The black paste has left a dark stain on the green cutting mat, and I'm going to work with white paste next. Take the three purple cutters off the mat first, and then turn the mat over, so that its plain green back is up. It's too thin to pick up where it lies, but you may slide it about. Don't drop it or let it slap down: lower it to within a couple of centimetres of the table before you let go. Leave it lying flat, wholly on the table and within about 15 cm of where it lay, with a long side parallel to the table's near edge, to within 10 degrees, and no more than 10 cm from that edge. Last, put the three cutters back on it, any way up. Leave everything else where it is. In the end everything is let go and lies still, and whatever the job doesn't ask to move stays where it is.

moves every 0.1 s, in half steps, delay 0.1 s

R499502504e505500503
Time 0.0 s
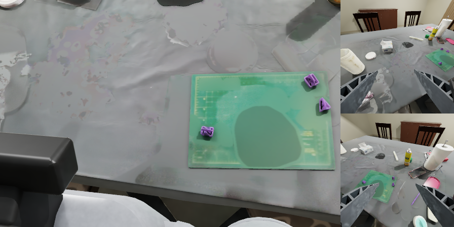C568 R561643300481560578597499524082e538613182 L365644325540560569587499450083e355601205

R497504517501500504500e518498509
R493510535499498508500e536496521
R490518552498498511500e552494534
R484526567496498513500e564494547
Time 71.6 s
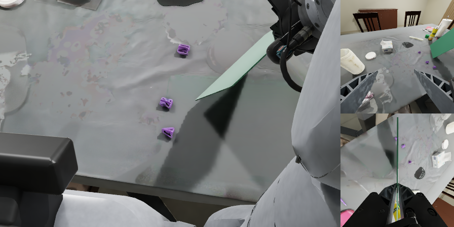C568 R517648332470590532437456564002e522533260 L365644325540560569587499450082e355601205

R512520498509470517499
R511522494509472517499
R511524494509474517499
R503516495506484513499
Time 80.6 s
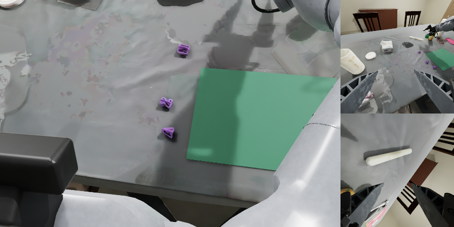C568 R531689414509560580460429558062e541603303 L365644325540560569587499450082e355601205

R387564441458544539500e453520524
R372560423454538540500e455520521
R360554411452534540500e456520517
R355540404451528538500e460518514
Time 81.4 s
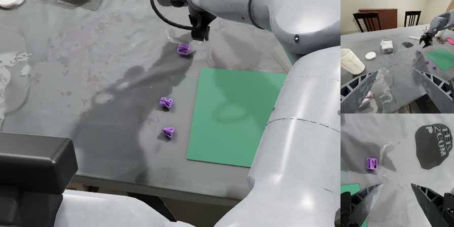C568 R481707380494598519527483595062e526610310 L365644325540560569587499450082e355601205

R429492450477506518500e485508504
R457494470487502510500e490506502
R480498489495502505500e494504501
R493502497
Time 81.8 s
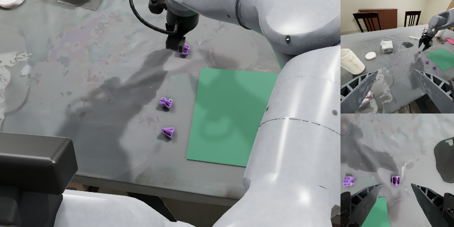C568 R469706371484598506531499595062e523611310 L365644325540560569587499450082e355601205

hold
R496502499
R496500499
R496500499
hold
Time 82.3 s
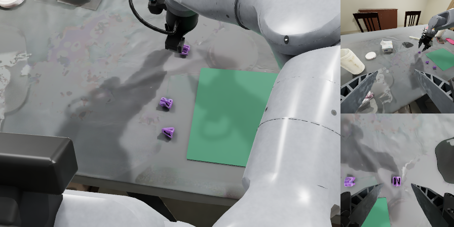C568 R469706371483598505531500595062e523611310 L365644325540560569587499450082e355601205

hold
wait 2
R500512498500500500491
R500524498500500500491
R500532498500500498494
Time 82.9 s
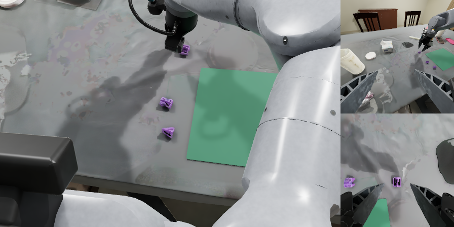C568 R469707371483598505531500595056e522612310 L365644325540560569587499450082e355601205

R502532498
R500532498
R502530498
R502518498500500500460
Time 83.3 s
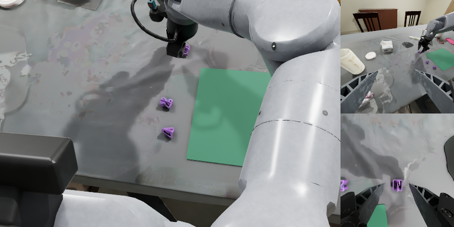C568 R468713371483598505532500595053e520615310 L365644325540560569587499450082e355601205

R502506500502500500460
R502500502502500500462
R502500500500500500479
R504500501500500498480
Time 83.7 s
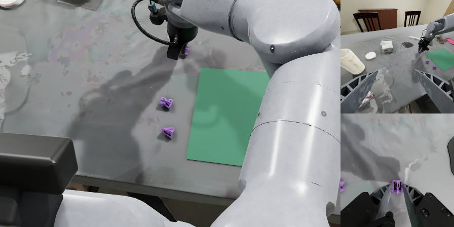C568 R468715370483598506531500595021e520617310 L365644325540560569587499450082e355601205

R504500501500500498480
R506482497
R509464493
R520458483
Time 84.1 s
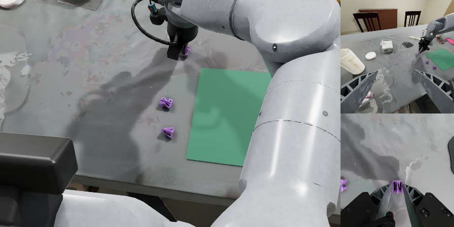C568 R469713369484599505531500595021e521615310 L365644325540560569587499450082e355601205

R528460471
R535464464e558458485
R535462464e554456483
R525476482
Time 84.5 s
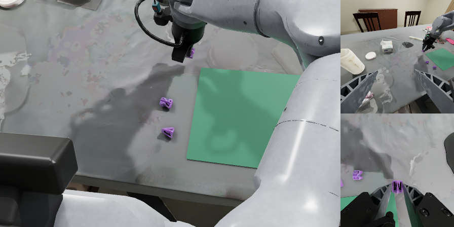C568 R473705363483598505531500595021e531609308 L365644325540560569587499450082e355601205

R512490496
hold
hold
hold
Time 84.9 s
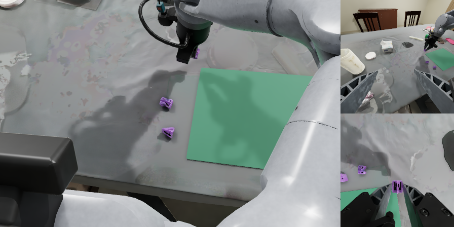C568 R475703361484598505531500595021e535606306 L365644325540560569587499450082e355601205

R509504494e506492497
R524510474502496500490e519474493
R544518448504494499490e534454484
R562520429500500498490e541444477
R566518429498506498490e537448476
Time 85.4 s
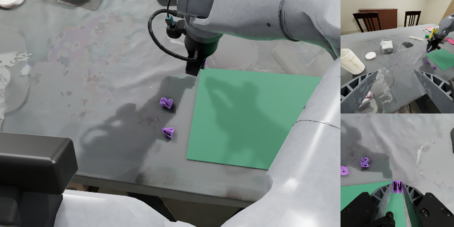C568 R481706354483598506530499595021e538601305 L365644325540560569587499450082e355601205

R547510450e527464481
R523502478e513484490
R504498497
hold
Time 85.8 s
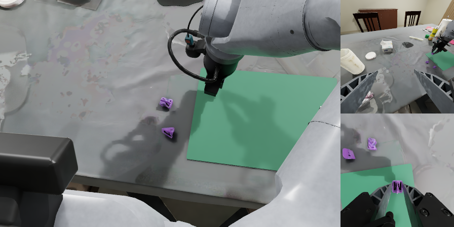C568 R488708345484599506532500595021e543595302 L365644325540560569587499450082e355601205

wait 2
R498510500
R500522500
R500530498
R500530498
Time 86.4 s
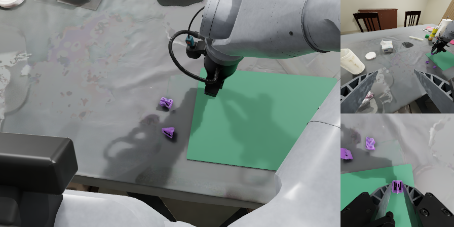C568 R488711346484598506532500595021e543596302 L365644325540560569587499450082e355601205

R500522500
R500512500500500500516
R500504500500500500516
R498502500500500500512
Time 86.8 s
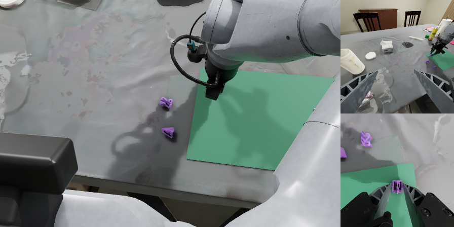C568 R488714346484598506532500595029e542598303 L365644325540560569587499450082e355601205

hold
hold
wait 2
R500456500500500500516
R500412500500500500516
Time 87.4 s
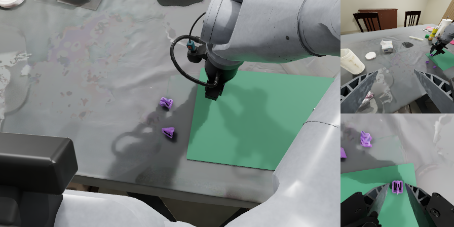C568 R488713345484599505532500595039e542598302 L365644325540560569587499450082e355601205

R499430506502500502509
R501474506
R504500497
hold
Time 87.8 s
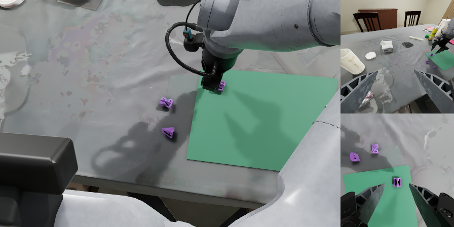C568 R488703346483598506532500595052e544592301 L365644325540560569587499450082e355601205

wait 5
R484500501e491500506
R447502496502504502500e475504518
R403506487502508502500e452510532
R377512467498506502500e435514539
R375514453498502500500e429516540
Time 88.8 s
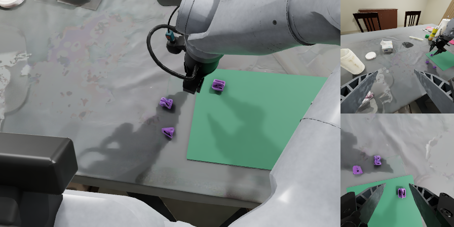C568 R476704345483598508538499592052e538593304 L365644325540560569587499450082e355601205

R399512449497500496500e436516530
R433508458495500497500e456512519
R470504478e479506509
R493502493
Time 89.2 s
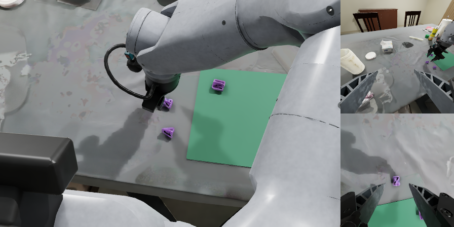C568 R459706337484598507540500592052e528595310 L365644325540560569587499450082e355601205

hold
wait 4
R500514498
R500526498
R500532500
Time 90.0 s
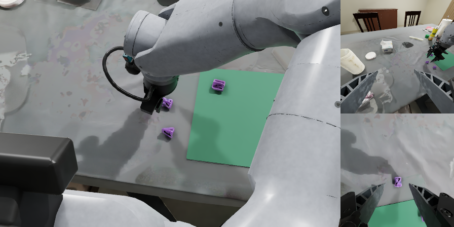C568 R459707337484599507540500592052e527596310 L365644325540560569587499450082e355601205

R500530502
R498530500e483508507
R498528500e481506507
R500516500500498500460
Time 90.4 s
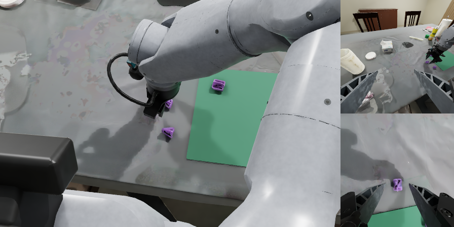C568 R459714337484598507540500592052e525599311 L365644325540560569587499450082e355601205

R500504500500498500460
R498500500500500500463
R498500502500500500482
R500500502502500500482
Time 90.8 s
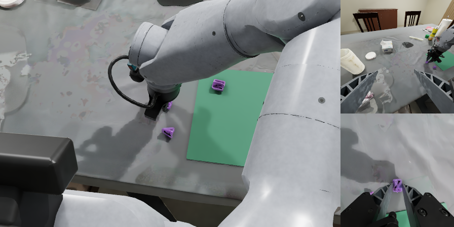C568 R458715336484599506539500592019e524599311 L365644325540560569587499450082e355601205

R500500502500500500482
R504482497
R512464500
R528456498
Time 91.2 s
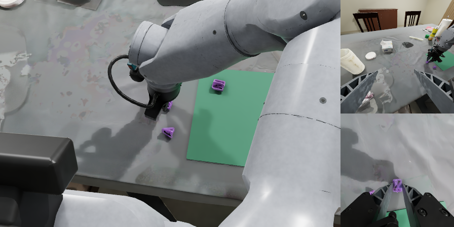C568 R459713336484599506539501592019e525598311 L365644325540560569587499450082e355601205

R541460493
R549464490
R551464490
R532478497
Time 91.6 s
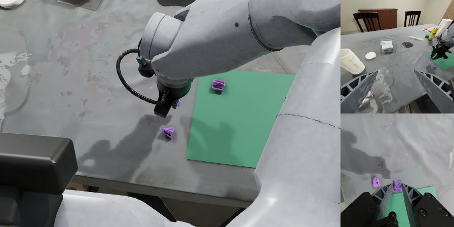C568 R466705334484599506539501592019e531591308 L365644325540560569587499450082e355601205

R512492502e505484495
Re496490501
hold
hold
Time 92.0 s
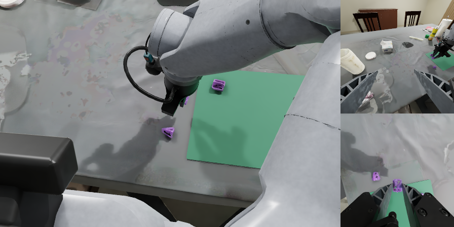C568 R470704334485599507540500592019e534588306 L365644325540560569587499450082e355601205

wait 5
R520506497502498500490e511496494
R565520490502492500490e529488481
R601530476500488500490e544482473
R589524476498492498490e538486474
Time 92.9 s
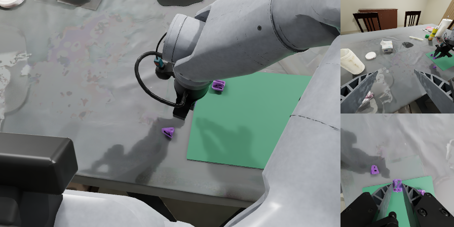C568 R477706332483598507534500594019e536587305 L365644325540560569587499450082e355601205

R543508487e520494487
R510500500
hold
hold
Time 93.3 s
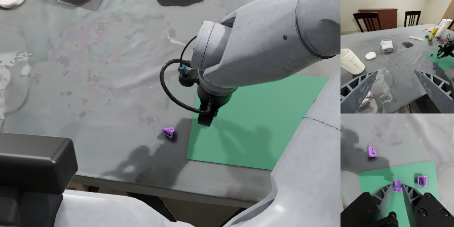C568 R485708329484599505532500595019e540586302 L365644325540560569587499450082e355601205

hold
R500512502
R500524502
R500530500
R502530498
R502522498
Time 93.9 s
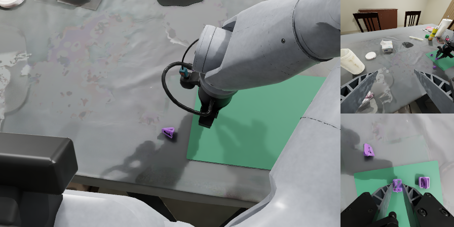C568 R485712330484598505532500595019e540588303 L365644325540560569587499450082e355601205

R502512500500500500516
R500504502502500500516
R500502502502500500512
hold
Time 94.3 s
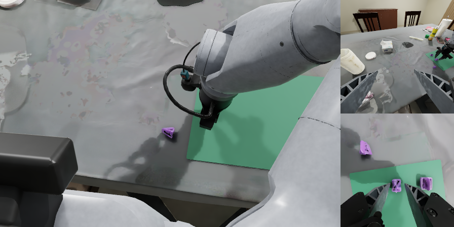C568 R485714330484598506533500595033e540590303 L365644325540560569587499450082e355601205

hold
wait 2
R500456500500500500519
R500412500500500500519
R499432508502500500510
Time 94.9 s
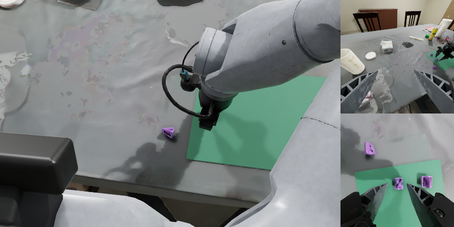C568 R485709329484599505532501595046e540588302 L365644325540560569587499450082e355601205

R499474508
hold
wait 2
R485500496e493502505
R446506488500502502500e473512521
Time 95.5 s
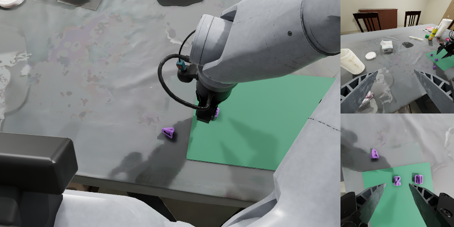C568 R485703330484599506532500595051e541583301 L365644325540560569587499450082e355601205

R400512471e447524537
R378514448e430532544
R385514439498494500500e431532539
R421510450498494498500e451524526
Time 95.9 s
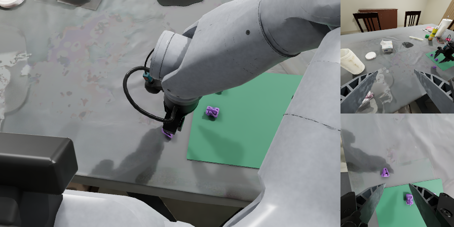C568 R466705324483598507535499594051e533586306 L365644325540560569587499450082e355601205

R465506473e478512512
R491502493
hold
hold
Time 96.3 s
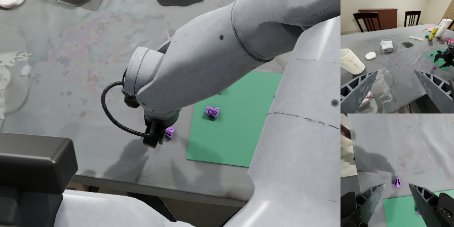C568 R459706319484598506533500595051e527589309 L365644325540560569587499450082e355601205

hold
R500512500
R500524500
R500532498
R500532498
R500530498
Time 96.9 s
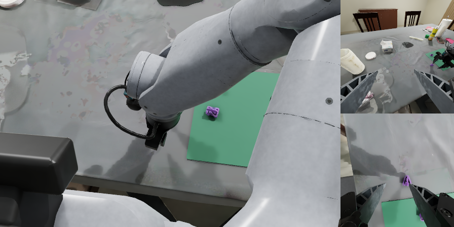C568 R459710319484599506533500595051e526592310 L365644325540560569587499450082e355601205

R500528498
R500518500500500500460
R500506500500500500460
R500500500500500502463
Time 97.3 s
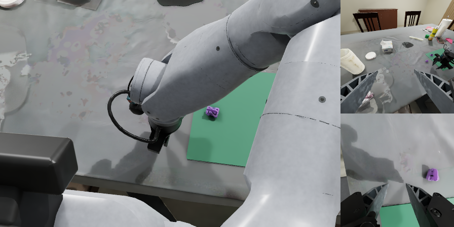C568 R459715319484599506533500595028e525595311 L365644325540560569587499450082e355601205

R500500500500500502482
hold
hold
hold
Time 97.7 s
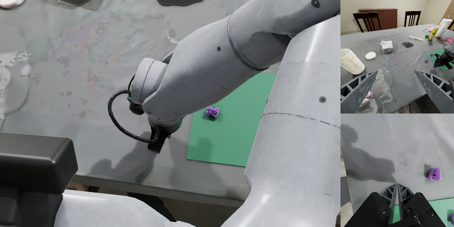C568 R459715319483598506533500595000e525595310 L365644325540560569587499450082e355601205

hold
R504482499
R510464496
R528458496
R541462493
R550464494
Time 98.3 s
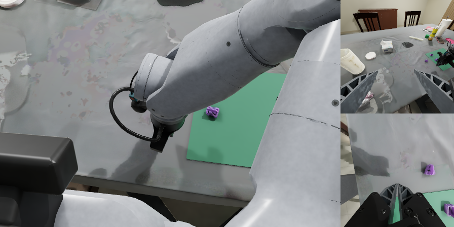C568 R463709318483598505532500595000e529590308 L365644325540560569587499450082e355601205

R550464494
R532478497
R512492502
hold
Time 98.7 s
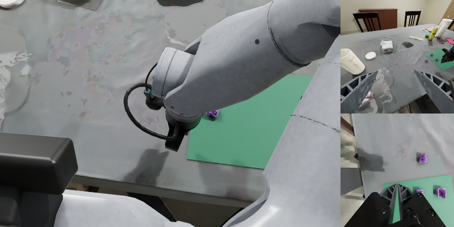C568 R470703317483598506533500595000e536585304 L365644325540560569587499450082e355601205

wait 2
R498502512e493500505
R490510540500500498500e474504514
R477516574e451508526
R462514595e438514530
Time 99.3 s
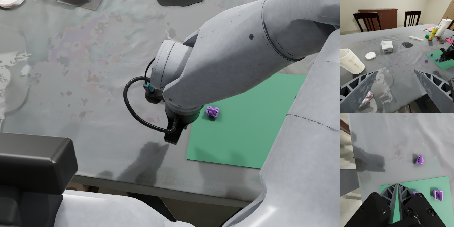C568 R469705322484599505533501594000e533585306 L365644325540560569587499450082e355601205

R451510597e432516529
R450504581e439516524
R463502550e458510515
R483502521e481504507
